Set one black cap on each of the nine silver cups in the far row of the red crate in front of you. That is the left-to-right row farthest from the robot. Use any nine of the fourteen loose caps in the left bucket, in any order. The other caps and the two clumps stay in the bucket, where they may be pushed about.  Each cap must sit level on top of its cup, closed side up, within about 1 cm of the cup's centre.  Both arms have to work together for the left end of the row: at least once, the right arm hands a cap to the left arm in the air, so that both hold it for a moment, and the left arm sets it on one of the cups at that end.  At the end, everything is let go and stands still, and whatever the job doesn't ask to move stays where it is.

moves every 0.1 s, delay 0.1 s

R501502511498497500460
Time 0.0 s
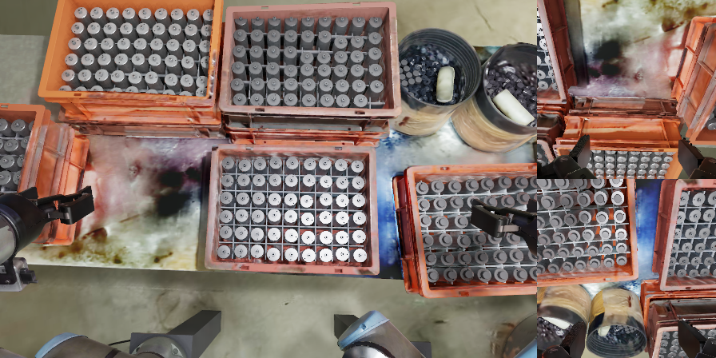C577 R599653274500588547400498503088 L416652281500587549400499501088

R502504522497493500460
R504509544494486500460
R505511557492482499460
R506514570490478498469
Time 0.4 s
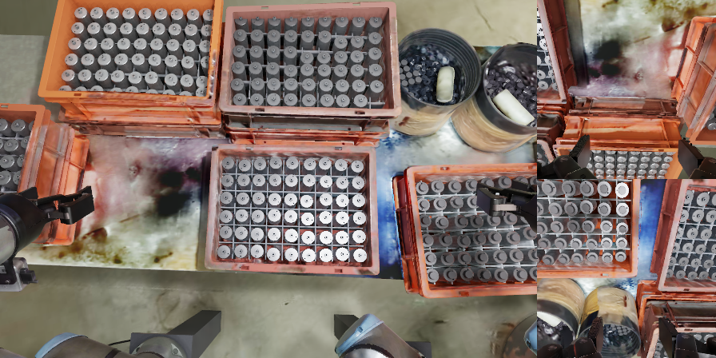C577 R600656287494591541401498488045 L416652281500587549400499501088

R506514572490478497480
R506515574490477497494
R506515573490477496500
R506515573491477495500
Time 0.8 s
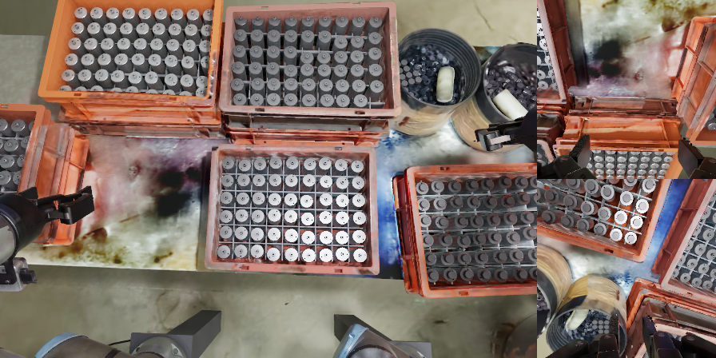C577 R602661314488596526408499461025 L416652281500587549400499501088

R506515573491477494500
R506515573491477494500
R507515573491477494500
R507516573492477493500
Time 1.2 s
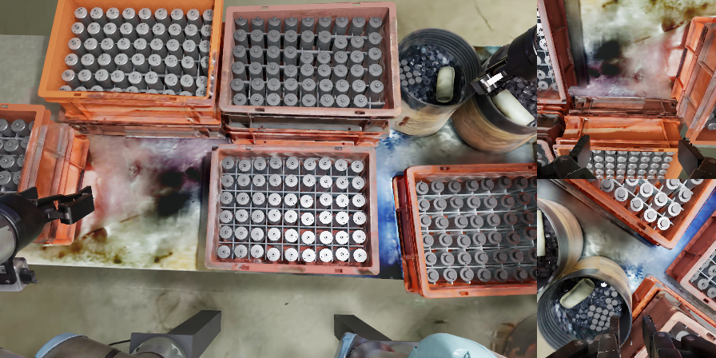C577 R605666341490599511423499436025 L416652281500587549400499501088

R507516573493477492500
R506527566494479492500
R506537559495481493500
R504546539497487496500
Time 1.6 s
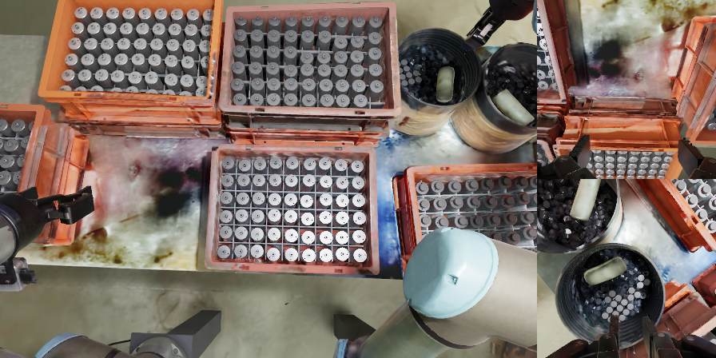C577 R607675365498600502443500418025 L416652281500587549400499501088

R502546525498492498500
R500536509
R500527504
R500513500
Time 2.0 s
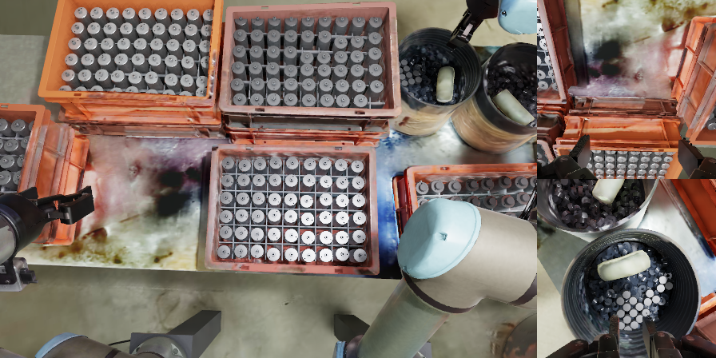C577 R608689372499600500449499414025 L416652281500587549400499501088

R500504500
hold
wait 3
R500511500
R500524499
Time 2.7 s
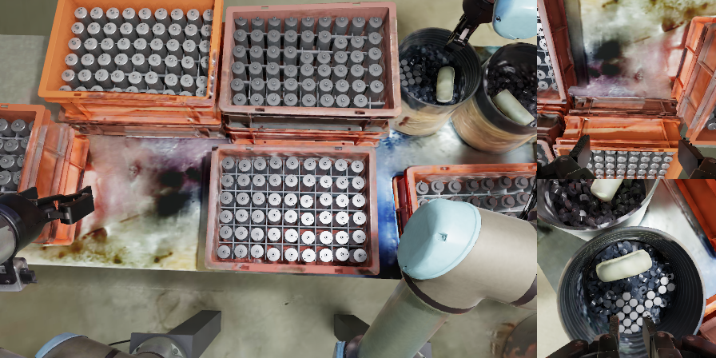C577 R608691372500600500449500414025 L416652281500587549400499501088

R500545498
R500557498
R500561498
R501556498
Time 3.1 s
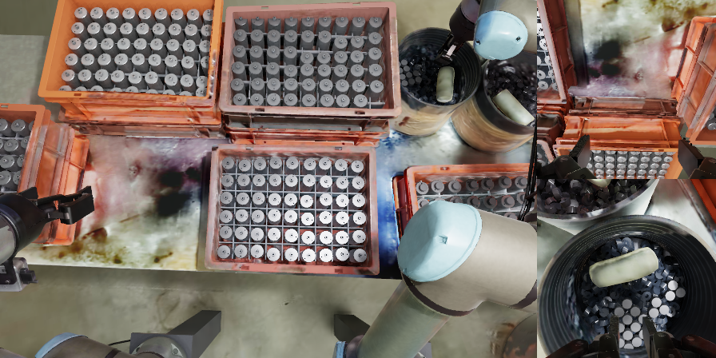C577 R608709371500600500449500414025 L416652281500587549400499501088

R501543498
R501531499
R501515500
R501508500
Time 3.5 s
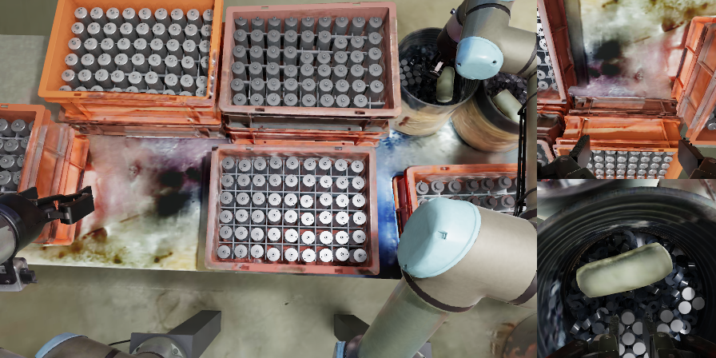C577 R608721371500600500449500414025 L416652281500587549400499501088

R501503499
R501502499
hold
hold
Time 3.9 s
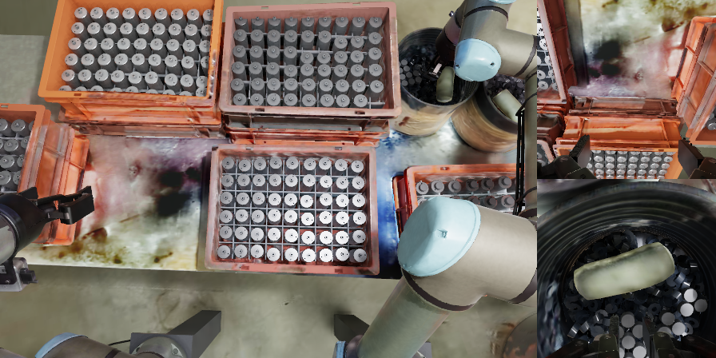C577 R608722371500600500449500414025 L416652281500587549400499501088

hold
R501508500
R501515501
R501522501
R501524501
R500521500
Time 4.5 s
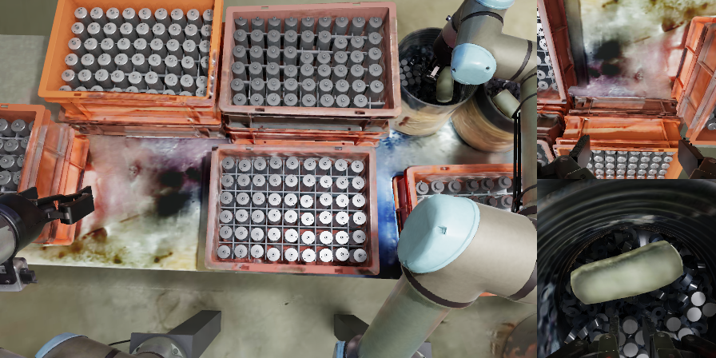C577 R608728371500600500449500414025 L416652281500587549400499501088

R500518500
R500512500
R500509500
R500504500
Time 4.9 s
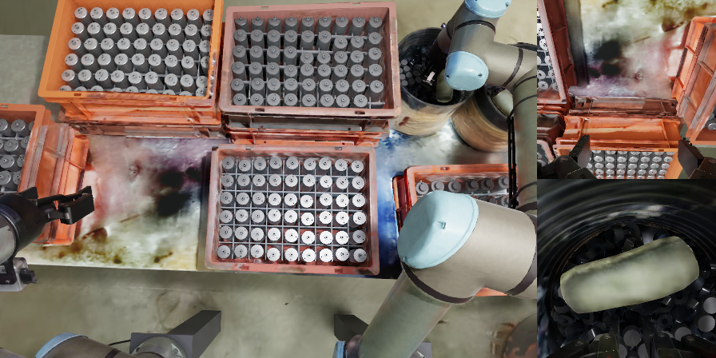C577 R608732371500600500449500414025 L416652281500587549400499501088

R500503499
hold
hold
hold
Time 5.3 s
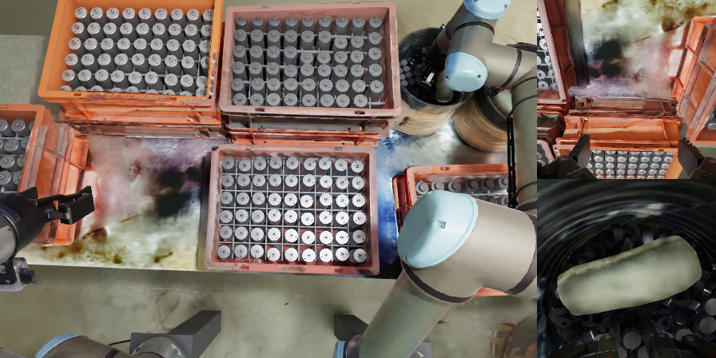C577 R608733371500600500449500414025 L416652281500587549400499501088

hold
R500501500500500499475
R500501500500500499475
R499500500500500500477
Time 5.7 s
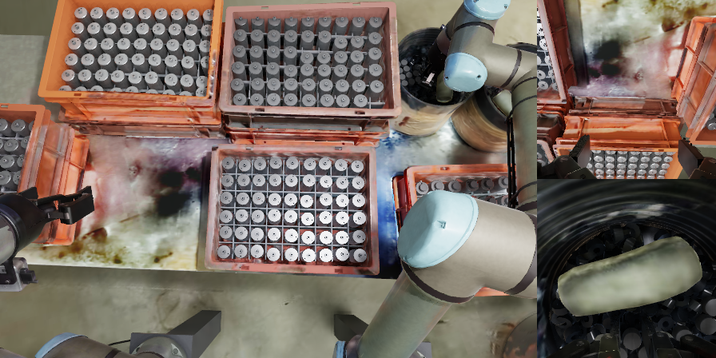C577 R609733371500600500449500414016 L416652281500587549400499501088

R498500500500500500484
R498487500500500500484
R499475500500500500484
R499449500
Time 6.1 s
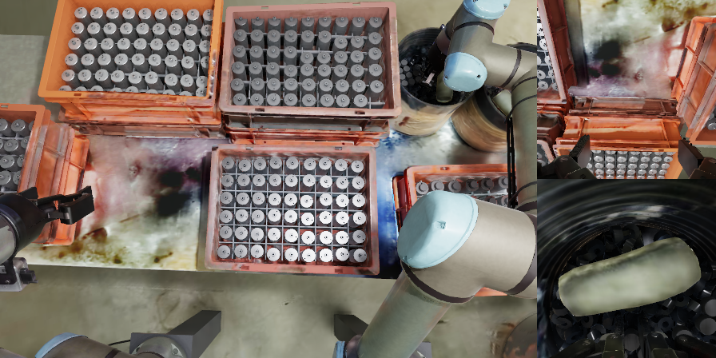C577 R609730371500600500449500414016 L416652281500587549400499501088

R499434500
R497421498
R494420495500498501490
R480425485501494502490
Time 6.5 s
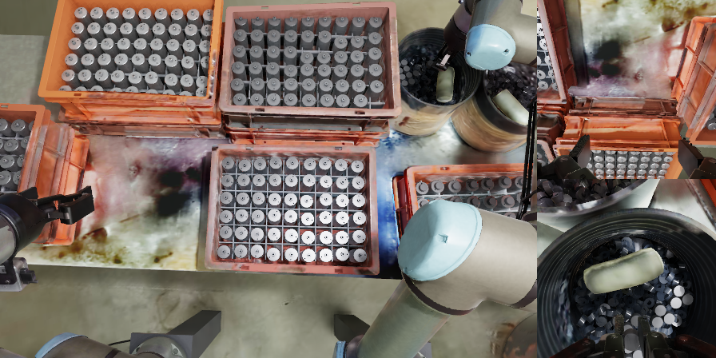C577 R608705370500600500449500414016 L416652281500587549400499501088

R468431477502491503490
R451451465503487504490
R443466459503484505490
R435485454502482506490
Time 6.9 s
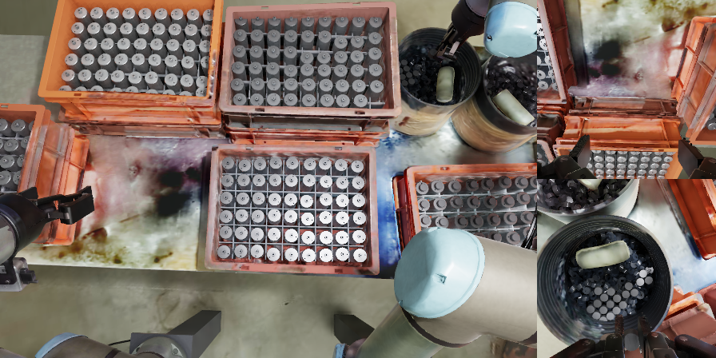C577 R593685359495600502463500407016 L416652281500587549400499501088

R435492454502482506490
R434498453502482507490
R434497453502482507490
R434498453501482507490
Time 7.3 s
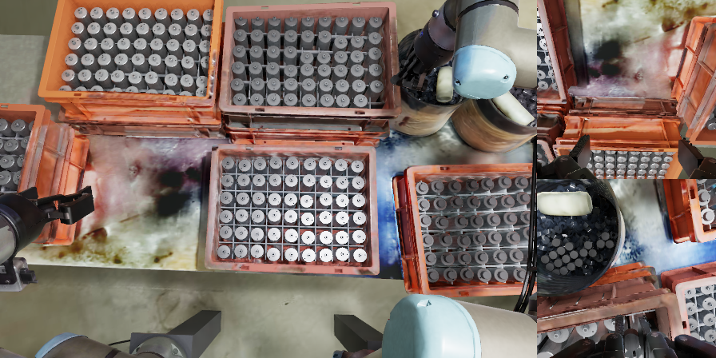C577 R569684342486599502485500401016 L416652281500587549400499501088

R435499453501482506490
R435502454501482506490 L510507502500504500460
R435504455500483506490 L519513504499509500460
R435509459499484506490 L536525507498516500460
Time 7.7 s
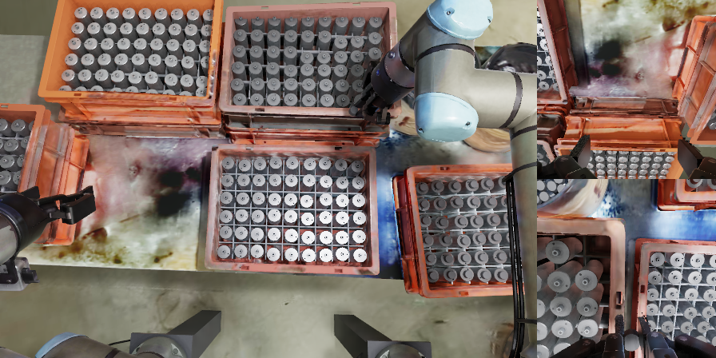C577 R546685325478598498508500400016 L419654282502588548400499506072

R436512460499485506490 L544531509497520500460
R438517463500486505490 L552537510497523500468
R439520465500487505490 L552537510498524501480
R440524468499488504490 L553537510498524501493
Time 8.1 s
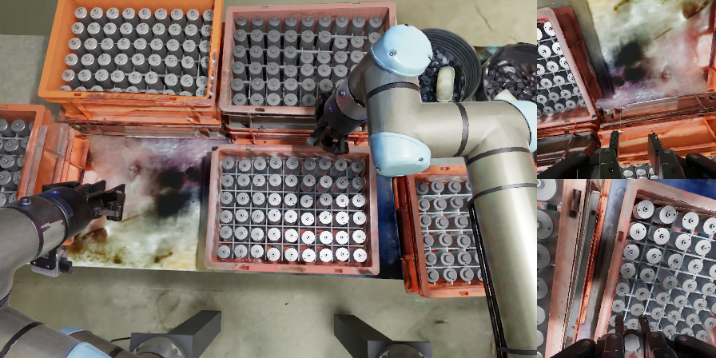C577 R523691311473596493525500403016 L437666285514589543405499532026

R441525470499489504490 L552537510498524501500
R448526475499490503490 L552537510497523501500
R454526479499492503490 L552538510497524501500
R467520485499494502490 L552537510497524502500
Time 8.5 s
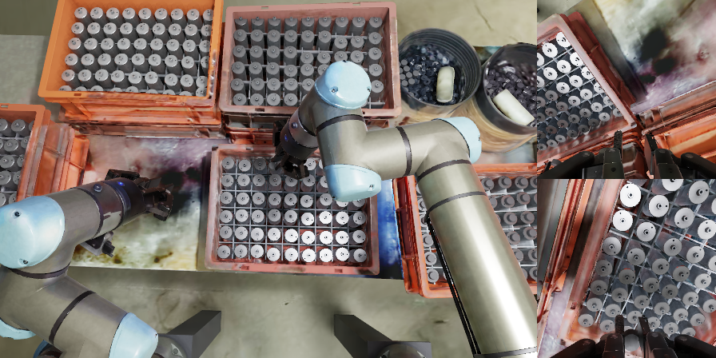C577 R504700302470595488538500407016 L456679289525590535419500559025

R476514489499496502490 L551537510498524502500
R488506495 L552537509498523502500
R494503498 L552538509498523501500
L547534508498521502500
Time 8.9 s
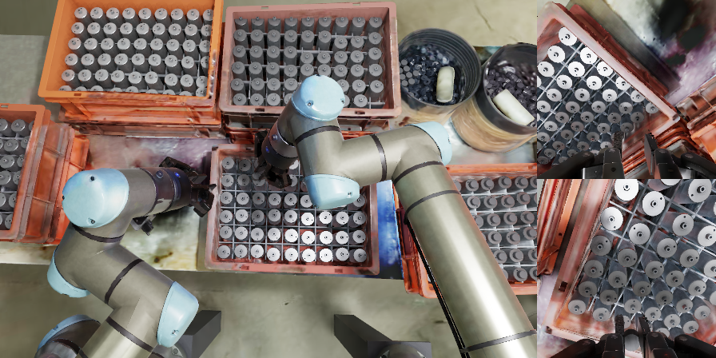C577 R498704300469594486541500409016 L475693292532592523440500580025

L542529509499520502500
L531520507500514501500
L523515505500510500500
L511506502500504500500
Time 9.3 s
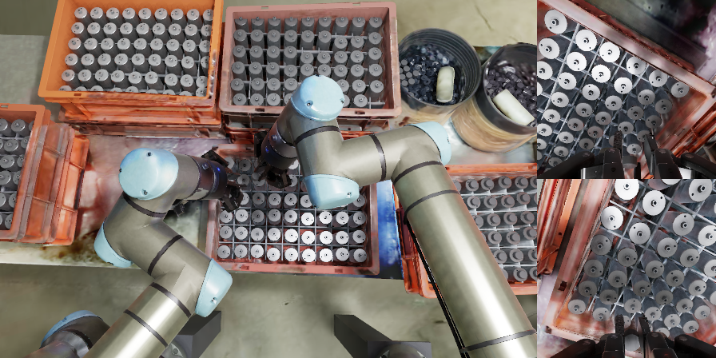C577 R498704299469594486541500409016 L487702295534593516457500590025

L505503501
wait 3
L503501502
L506502503
L509503505
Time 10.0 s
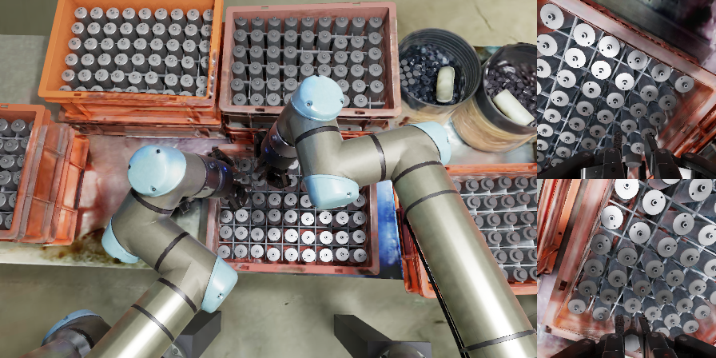C577 R498704299469594486541500409016 L489703296534593515459500591025

L510504505
L509503505
L507503503
L504501502
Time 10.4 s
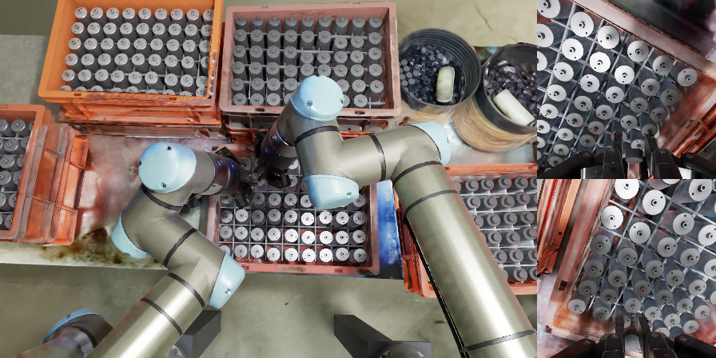C577 R498704299469594486541500409016 L492704297534593515459500591025

L502501501
L501500501500500500490
L501500501500500500490
L501500501500500500490
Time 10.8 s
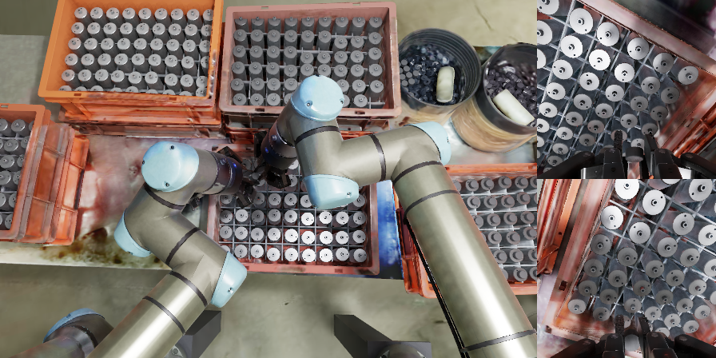C577 R498704299469594486541500409016 L493705297534593515459500591017

hold
hold
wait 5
R500500499500500500514
R500499499500500500508
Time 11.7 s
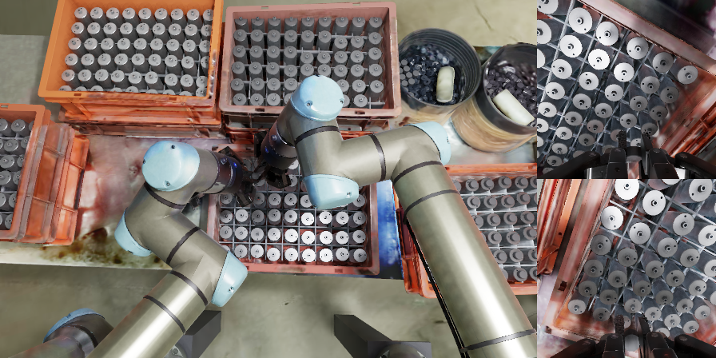C577 R498704300469594486541500409016 L493705297534593515459500591017

R500499499500500500508
hold
R508496500500501499500
R515492501
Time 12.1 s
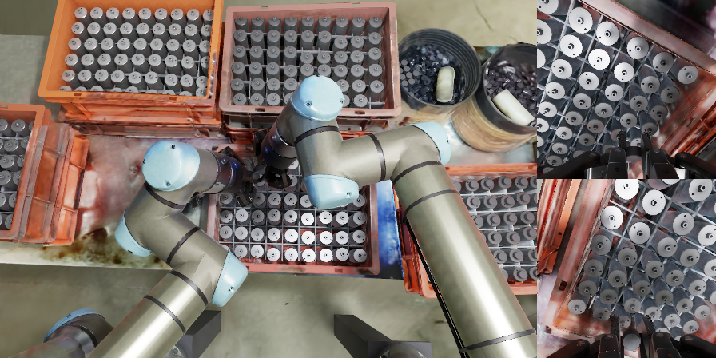C577 R498703299469594486541500409024 L493705297534593515459500591017

R531484502501503498500 L498501502500489500500
R541479503501504498500 L495502505500478500500
R552475504502506497500 L490504508500462501500
R555475506501507497500 L488505510499454501500
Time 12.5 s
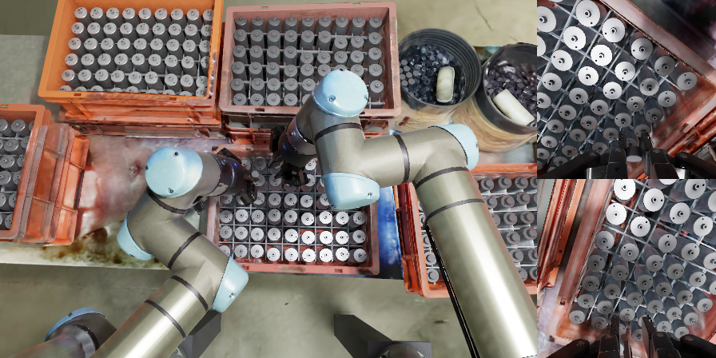C577 R511697300471595488536500407024 L492705299529593523439500579017

R558475510502507496500 L487505511499448501500
R558476514501507496500 L487506511499448500500
R557480520502507496500 L486507511499448500500
R556482524502508496500 L487507511499448500500
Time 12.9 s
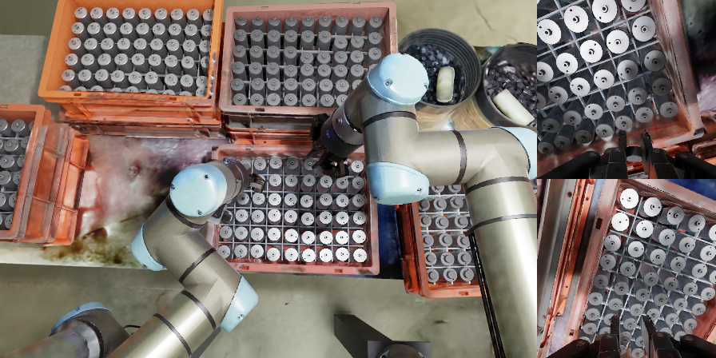C577 R532688305474596493528500404024 L487707303509593535403501524017

R555487529502508495500 L486509512499448501500
R554489533501508495500 L486511512499448501500
R551494538500508495500 L484519514499449500500
R549496541501508496500 L483525515500449500500
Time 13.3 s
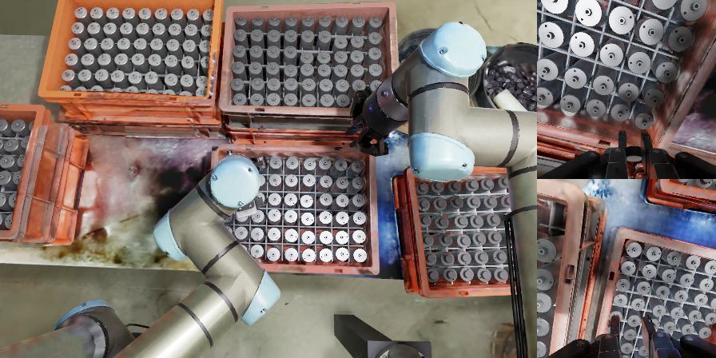C577 R551683317480598497518501402024 L482711308486594531409500459017

R547500544501509496500 L483536514500466500500
R546500545501509495500 L485541514500482500500
R545501546500508495500 L489538509500496500500
R545501545500508495500 L492530506
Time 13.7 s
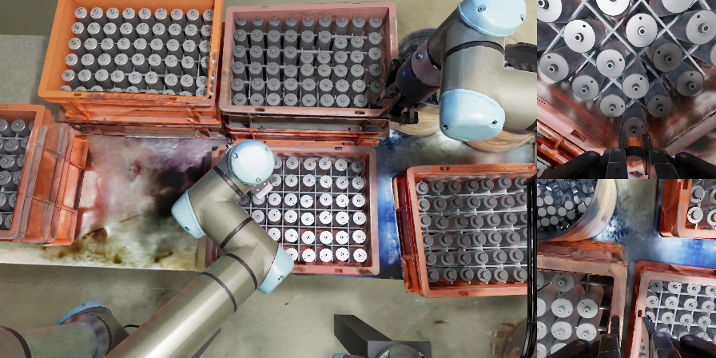C577 R568683333485599500507501400024 L477725313477594525426500432017

R546502545500508496500 L496521502
R545501545500509495500 L497518501
R546501545500508495500 L498510499
R545502545500508495500 L498505499
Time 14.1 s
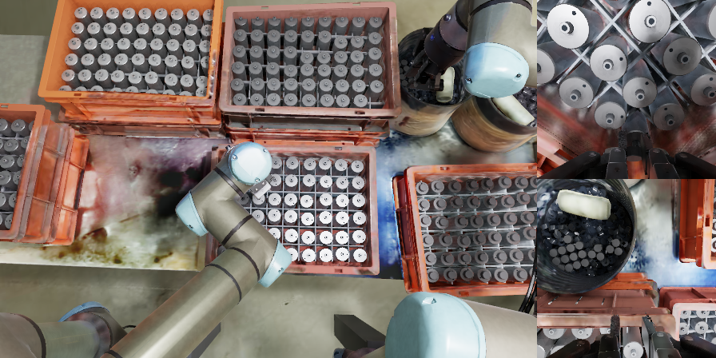C577 R584683350491600502497502400024 L477731314477594525427500432017

R545507545500508496500 L498501500499500500506
R544512544499508496500 L498501500499500500506
R540525540499508496500 L498501499500500500506
R537534538499507496500 L499500499
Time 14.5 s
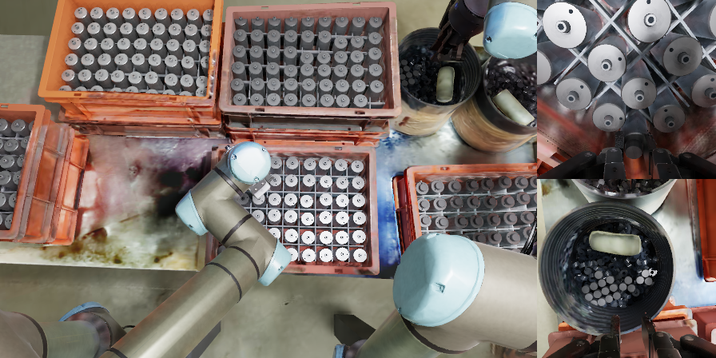C577 R600687366497600502487502401024 L476731314477594525427500432023

R527548529500505497500 L501488497
R522554524500504498500 L503477495
R511557513 L506456490
R507556509 L507445487500501500500
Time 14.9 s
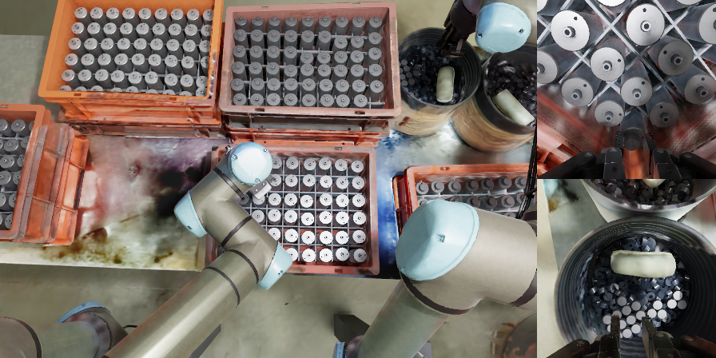C577 R608705376500600502482502402024 L477724312477594525427500432023

R502547503 L488441479500507500540
R502540502 L467449474500512500540
R501528501 L445460469500516500540
R501522500 L438467469500517500540
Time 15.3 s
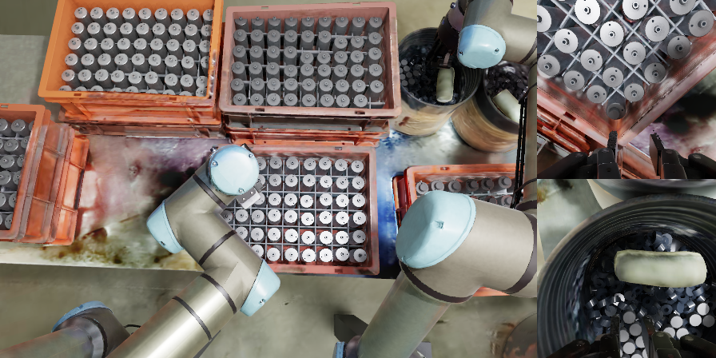C577 R608719377500600502482502402024 L469704303480594528419501441047

R501511500 L434472468500518501540
R501506499 L435473468500518501529
L444476472500515501517
L451479476499513500506
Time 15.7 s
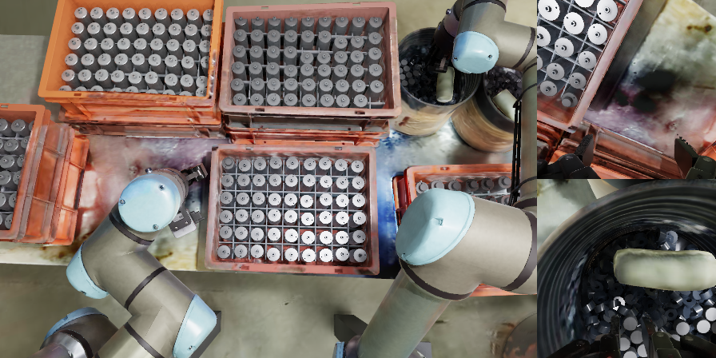C577 R608722377500600502482502402024 L446694292487594532408500461088

L466486483499509500500
L475491487500507500500
L489497494
L494500497
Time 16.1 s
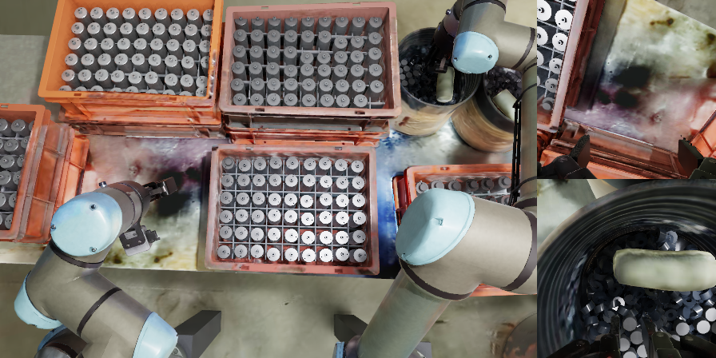C577 R608722377500600502482502402024 L436689287490594533405500470088

hold
hold
hold
hold
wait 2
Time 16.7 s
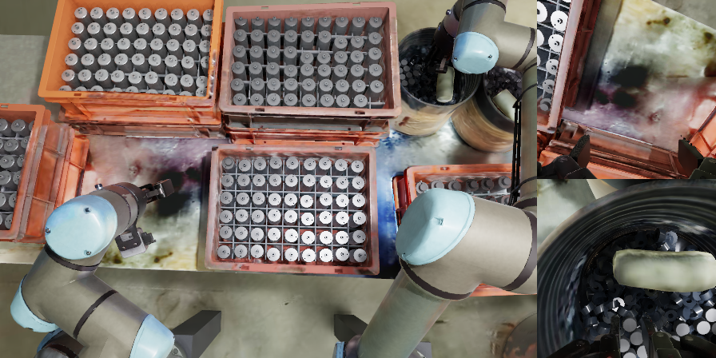C577 R608722377500600502482502402024 L436690287490594533405500470088

hold
R500507500
R500514501
R500521501
R500522500
R500520500
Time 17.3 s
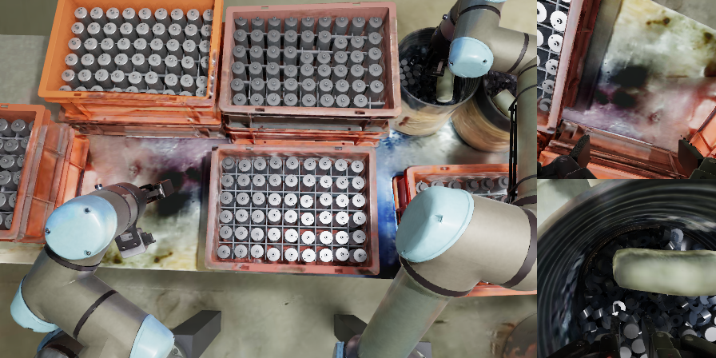C577 R608729377500600502482502402024 L436690287490594533405500470088

R500516500
R496510501
R493507501
R493503501
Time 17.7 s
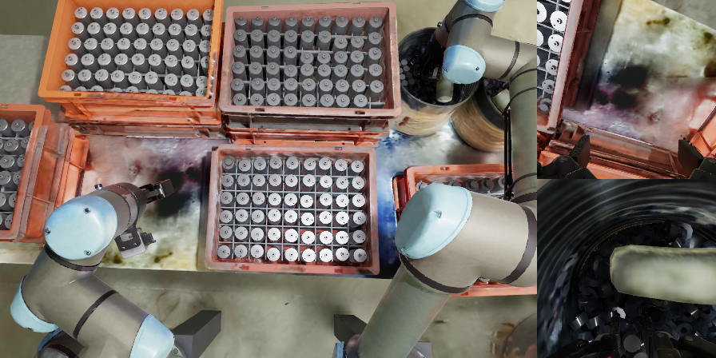C577 R608733377500600502482502402024 L436690287490594533405500470088

R496501500
hold
hold
R499499501
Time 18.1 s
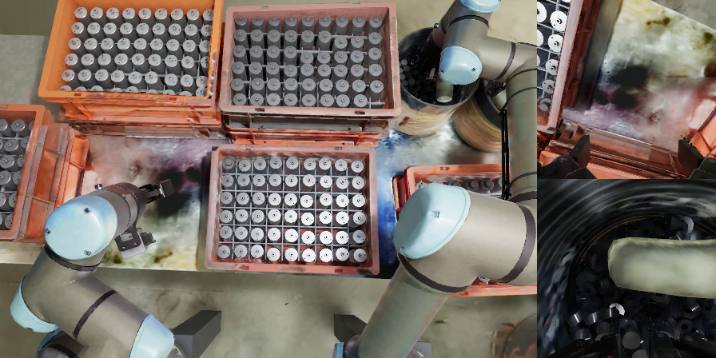C577 R607734377500600502482502402024 L436690287490594533405500470088

R499499501
R499499501
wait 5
R500500500500500500476
R500500500500500500476
R500500500500500500478
R500500500500500500483
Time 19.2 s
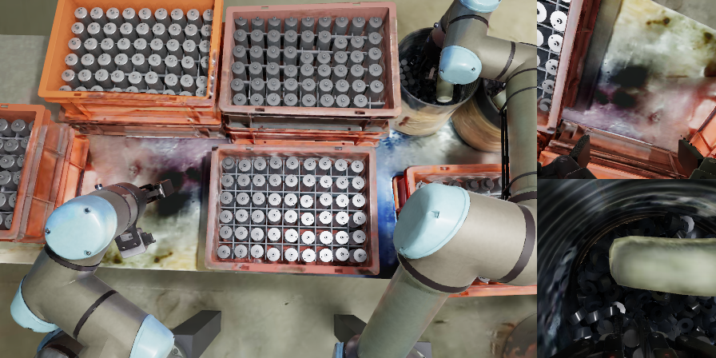C577 R607734377500600502482502402017 L436690287490594533405500470088

R500487499500500500483
R500475498500500500483
R500450497
R501434497
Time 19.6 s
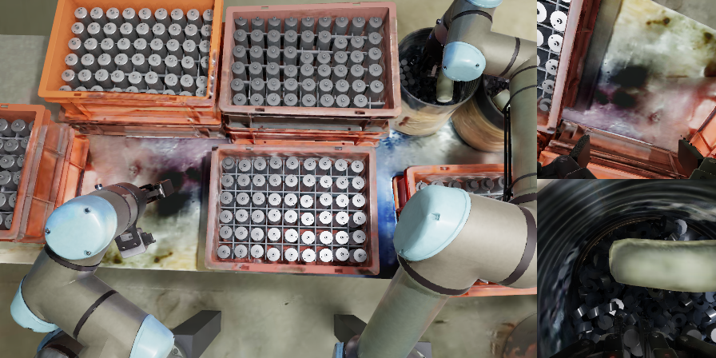C577 R606726376500600501482501402017 L436690287490594533405500470088

R499422495
R497421493500501499490
R483425485500505499490
R470431479500508500490
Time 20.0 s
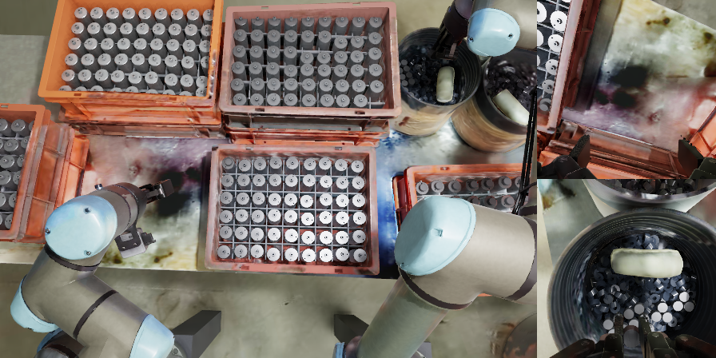C577 R605698374501600501480501402017 L436690287490594533405500470088

R451450470500512500490
R442464466500515500490
R433483461500517500490
R433492461501517500490
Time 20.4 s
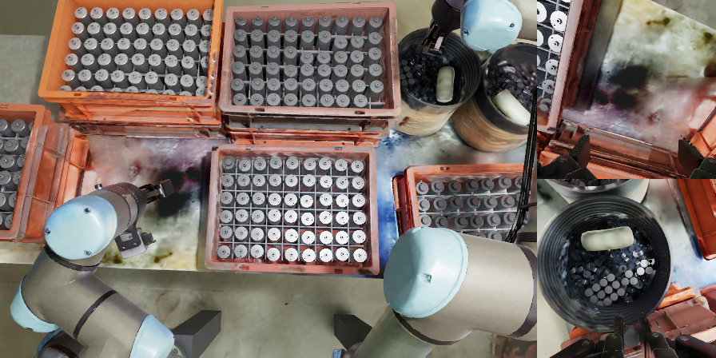C577 R585684362501600501463501407017 L436690287490594533405500470088

R431498461501517500490
R431498461500517500490
R431498461500517500490
R431498461500517500490
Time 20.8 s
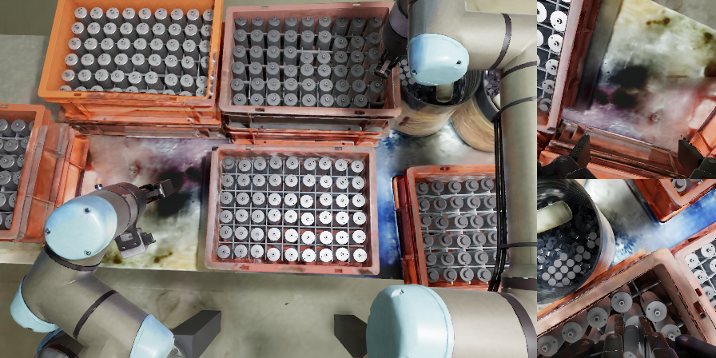C577 R559684348501600501444501417017 L436690287490594533405500470088

R431498461501517500490
R431498461501517500490
R431499461500517500490
R431499461500518500490
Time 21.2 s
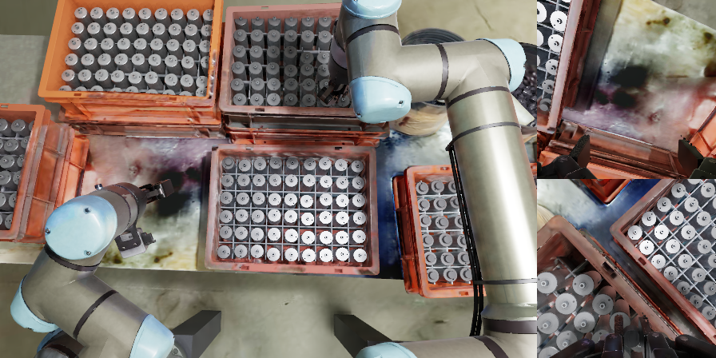C577 R534684334501600501427502432017 L436690287490594533405500470088

R432500461500518500490
R432500460500517500490
R433508462500516500490
R434516463500516500490
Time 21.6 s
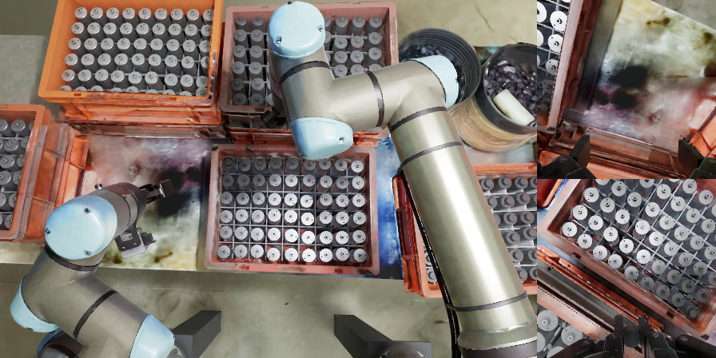C577 R509684320502600500414502449017 L436690287490594533405500470088

R442536470500515500490
R449551475500513500490
R466567486500508500490
R477572492500505500490
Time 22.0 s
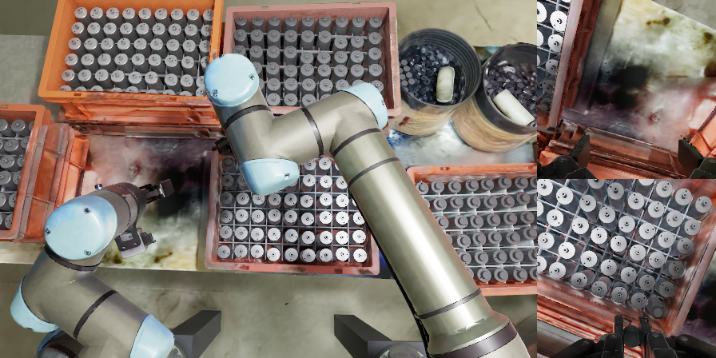C577 R489701310502600501407502465017 L436690287490594533405500470088

R492568500
R496561501
R499544502
R500533502
